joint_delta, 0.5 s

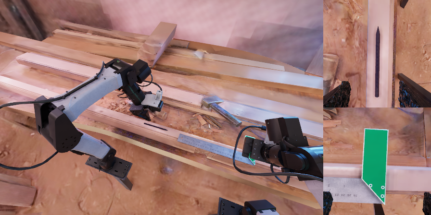R joints 25 53 61 -73 15 19, 195 -266 210, 47 -6 -88, 2 -100 8, 93. L joints -16 77 74 -78 26 71, 212 173 201, 0 -45 -89, -100 -1 0, 50. Camera -122 3 742, 57 20 -80, 34 -94 1

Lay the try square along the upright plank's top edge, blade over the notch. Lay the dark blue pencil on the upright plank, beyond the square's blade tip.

R504499513504506516499 L509501514479513514501
